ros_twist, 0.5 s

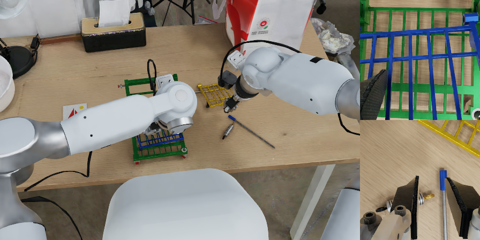R 659 -233 77, 36 12 -92, 58 -80 12, 21. L 594 -28 88, 44 6 -90, 13 -99 0, 80. Camera -122 22 1037, 62 -8 -78, -13 -99 0

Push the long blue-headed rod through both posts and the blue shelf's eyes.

right_twist: {linear: {x: 0.003, y: -0.023, z: -0.007}, angular: {x: -0.01, y: 0.23, z: 0.04}}
right_gripper: {position: 0.023}
left_twist: {linear: {x: 0.000, y: 0.000, z: 0.000}, angular: {x: 0.00, y: 0.00, z: 0.00}}
left_gripper: {position: 0.040}
